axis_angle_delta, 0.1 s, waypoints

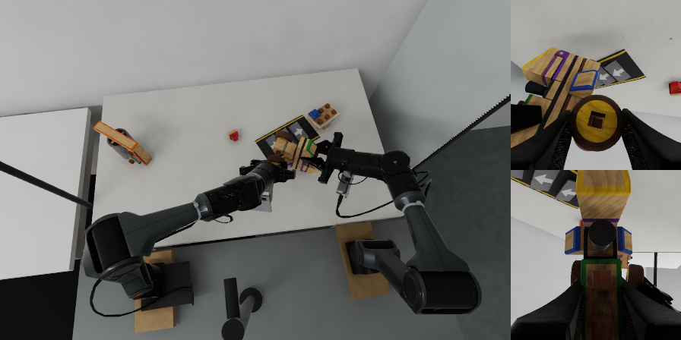R 272 -169 189, 45 75 -49, -88 46 -10, 31. L 251 -72 185, 56 -37 -74, 27 93 -26, 51. Camera -46 -5 908, 37 -2 -93, -9 -100 -2

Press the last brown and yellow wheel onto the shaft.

right position: 0.1 0.0 0.1; rotation: 0.55 -0.83 0.09 0.6; gripper: 0.0
left position: 0.2 -0.2 0.2; rotation: -0.07 0.11 -0.99 0.6; gripper: 0.9
